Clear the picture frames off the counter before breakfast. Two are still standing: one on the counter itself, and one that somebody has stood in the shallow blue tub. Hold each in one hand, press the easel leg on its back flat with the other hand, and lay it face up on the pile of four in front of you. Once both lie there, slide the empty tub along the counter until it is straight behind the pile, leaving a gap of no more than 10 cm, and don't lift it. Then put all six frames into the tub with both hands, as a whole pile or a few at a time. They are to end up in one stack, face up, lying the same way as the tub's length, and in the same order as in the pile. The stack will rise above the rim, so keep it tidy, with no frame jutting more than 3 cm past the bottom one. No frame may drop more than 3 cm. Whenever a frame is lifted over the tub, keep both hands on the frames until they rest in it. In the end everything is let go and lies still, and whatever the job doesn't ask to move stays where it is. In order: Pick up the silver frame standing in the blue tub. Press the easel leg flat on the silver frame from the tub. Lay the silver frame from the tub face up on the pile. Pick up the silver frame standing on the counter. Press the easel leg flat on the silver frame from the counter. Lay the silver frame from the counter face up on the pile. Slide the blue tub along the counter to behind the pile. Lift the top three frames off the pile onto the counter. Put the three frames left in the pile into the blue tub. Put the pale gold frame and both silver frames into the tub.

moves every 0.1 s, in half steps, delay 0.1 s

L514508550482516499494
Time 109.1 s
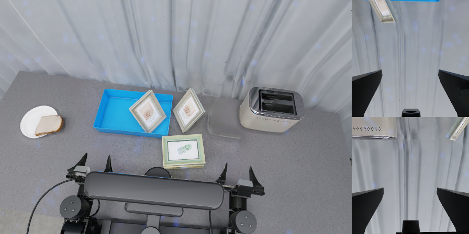C564 R560690291517502599401503517084 L433687299507502600400504507084

L527518600462532497494
L542504627461544492491
L548492627465548491494
L545504624461548492490
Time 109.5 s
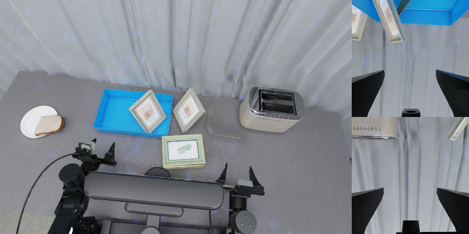C564 R560690291517502599401503517084 L437691317524528593403511522075

L545518620455548494493
L542526614451548495490
L542530609448546495494
L542532607447546493491
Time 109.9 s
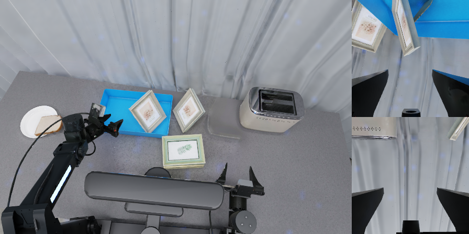C564 R560690291517502599401503517084 L443692343550550571413524543064

L541534602445546492493
L548542582452540494493
L556550560458534495500
L561554534474520495500
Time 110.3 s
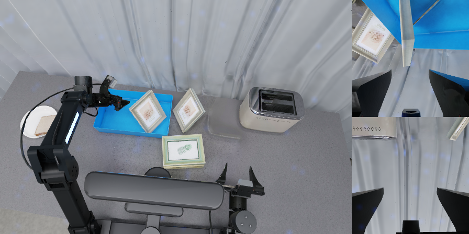C564 R560690291517502599401503517084 L449697366564565540426540554054

L561558514485510494500
L538536506494504495500
L516518505
L506508501
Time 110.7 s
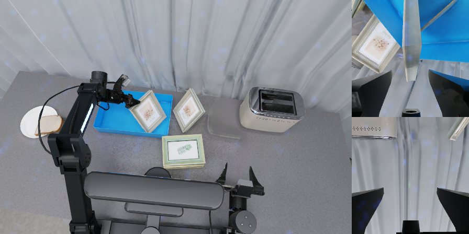C564 R560690291517502599401503517084 L459704369568567530430546555054

L501506502
L503506500
L504506499
L504506499
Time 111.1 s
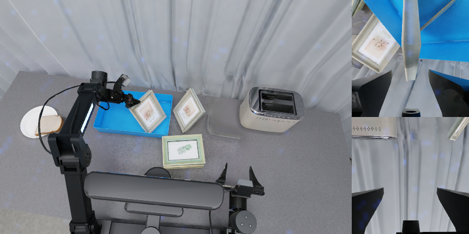C564 R560690291517502599401503517084 L458704369568567530430546555054

L503504500
hold
hold
hold
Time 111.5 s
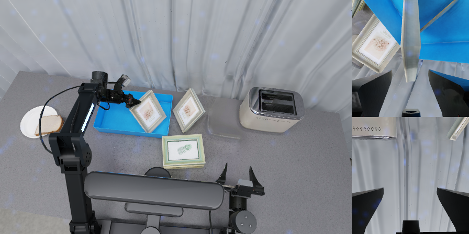C564 R560690291517502599401503517084 L459705369569566529431547555054

L514514505
L527528509
L535536513
L539538515
L523524513502498503460
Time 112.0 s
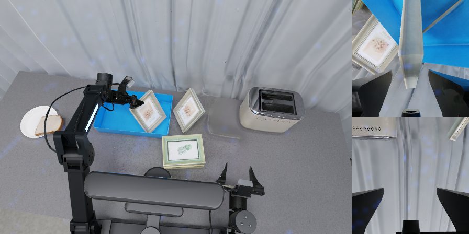C564 R560690291517502599401503517084 L463709370570566529432548555054

L505512509502498503460
L496502505502498503460
L497500502501500502479
L498500501501500502480
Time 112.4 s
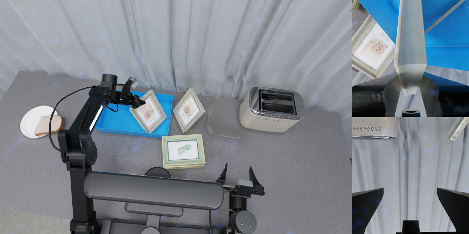C564 R560690291517502599401503517084 L466712371569566529431548555021

L498500501501500502480
L494454495505496496490
L487410487508494494490
L485374481513492490490
L488362481515494486490
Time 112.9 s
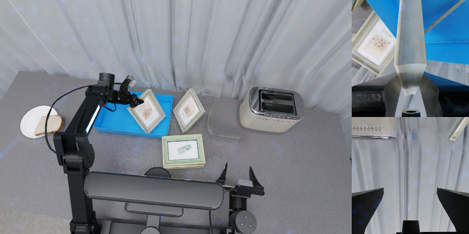C564 R560690291517502599401503517084 L464704370568565533430546554021

R480486523498494501487 L498378478503484478490
R460470546497486502487 L507392477492474471490
R447454559502484503482 L515424481479464463490
R445452560507484502488 L526450485473460458490
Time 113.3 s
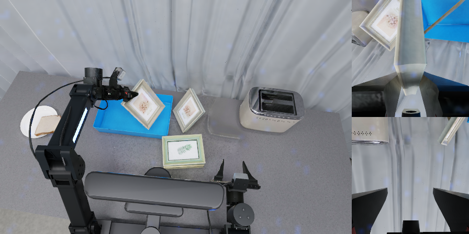C564 R555690296510508599401503510069 L462685366570558542428555543021

R442468562507486502484 L533474487466456456490
R442476562505488504490 L533480487464456457490
R438486558505488504486 L531478488467454460490
R435494553505488504490 L530478487468454459490
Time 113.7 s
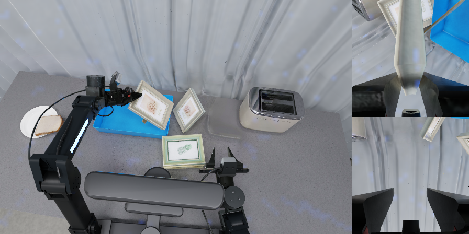C564 R543687307500509600400502500049 L467683362570552549437577508021

R431506548502488503487 L533480484468454459490
R433508547502490503491 L535480483468452459490
R431516541502490503488 L537480479467452460490
R430524534502490503492 L538480478468452459490
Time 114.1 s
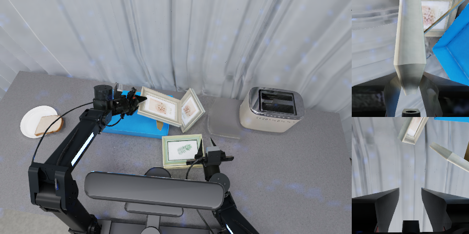C564 R530690316491510599400502491033 L474684357566549557459587472021

R430532527502490503489 L542478475468452459490
R432536523502492503492 L543478474468452459490
R432538520502492503489 L546476472468450459490
R431538518502492503492 L545474470467450457490
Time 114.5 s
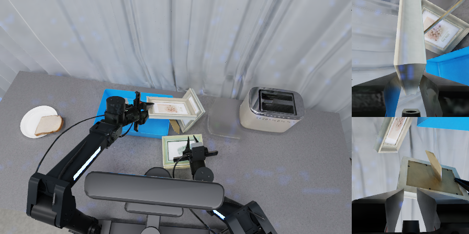C564 R517698321484511598401502484018 L483684350560550563490582444021

R459522512502494503500 L526474485482466471490
R485504504 L507474502496482485490
L496476511505492494490
L497478510508496497490
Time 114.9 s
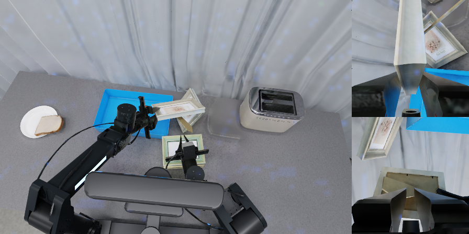C564 R510702323481510598402501481012 L488683346556551565512573433021

L499476508508498497490
L499476508508498497490
L499480506506498498490
L501486504
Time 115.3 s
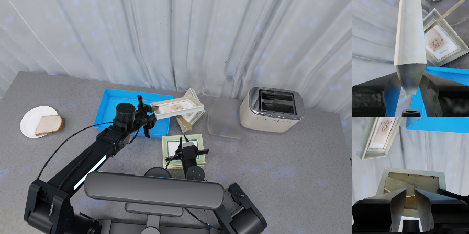C564 R510701323481510598402501481012 L487682347555550567513574434021

L501492502
hold
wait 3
R496500528
R493500556
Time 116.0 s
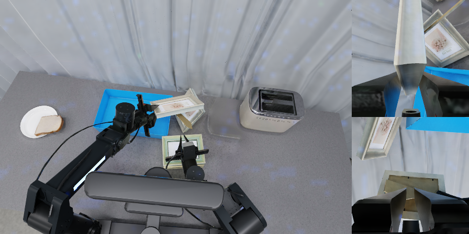C564 R510701324481510598402500481012 L487681348555549568514575435021

R498500557
R503500543
R524484527
R538472516
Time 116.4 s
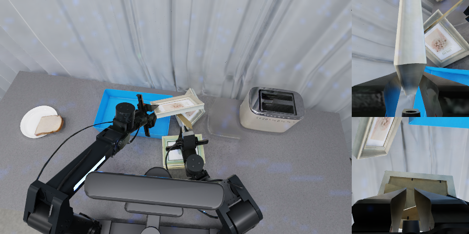C564 R511700333482509598402500482012 L487681348555549568514575435021

R542456518
R538450523
R526446530
R516448533
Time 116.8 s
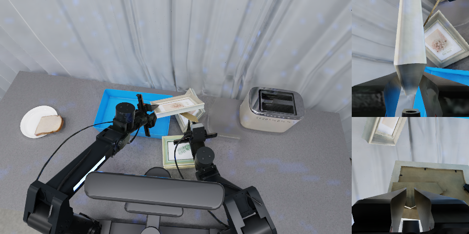C564 R518691338482509598402500482012 L487680348555548568514575435021

R506456531
R502464526
R498482514
R498492504
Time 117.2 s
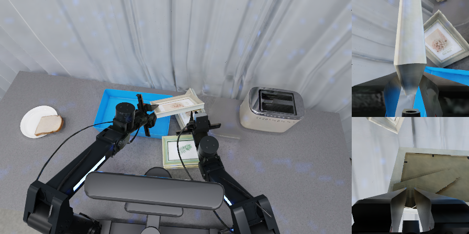C564 R520683343482510598402500481012 L487680348555548568514575435021

R521518484
R544534469
R565550453494492492500
R568550445490482487500
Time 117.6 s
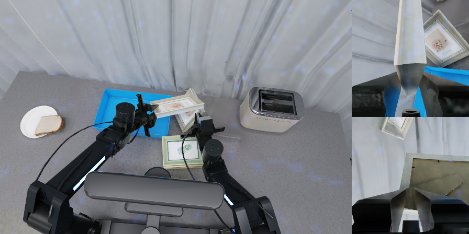C564 R526688340482512598402500482012 L487680348555549568514575435021

R571556435481470482500 L508518468520510510490
R570566431472460476500 L518534435539520521490
R571572425466456476500 L529542420551526526490
R570578421463454475500 L531532426558524526490
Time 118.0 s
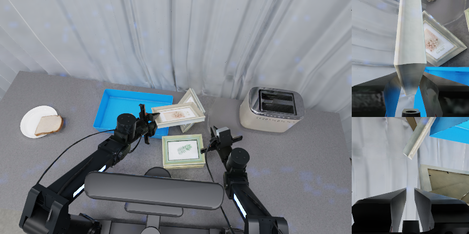C564 R543698328469527591406506467012 L489687339557545569502583444021

R569578419463452475495 L531538436560522525490
R569574419464452477495 L532546440560522525490
R536548442477466487500 L531554448554520524490
R502522466491480495500 L529556452549518521490
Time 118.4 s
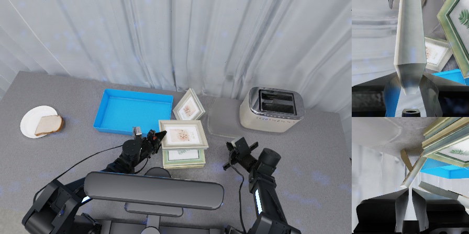C564 R560710315455551573418508444005 L495699324562533571480594474021

R486500488502488499500 L518552474534512512490
R492496496 L508548491522504503490
R493496498 L501522502513500500490
R493496498 L498500501509498498490
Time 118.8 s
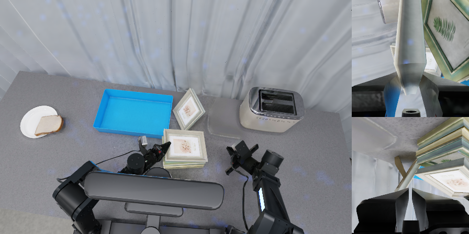C564 R560712312452553570421508439005 L498711319565526571471595492021

R494496499 L500488503506498498490
L498494501
hold
hold
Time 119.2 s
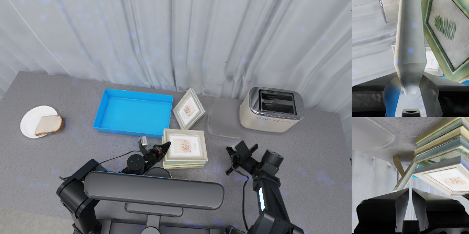C564 R559711312451553569422508438005 L498711319565524572471596494021

hold
hold
hold
hold
